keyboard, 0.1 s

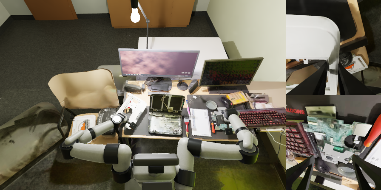R 600 1070 494, 35 90 24, -93 35 4, 73. L -170 1086 484, -13 99 11, -50 2 -87, 19. Camera 1156, -1 82 57, 100 1 0

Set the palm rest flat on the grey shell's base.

R> x1 L> a2 r1 s4 e1 x13
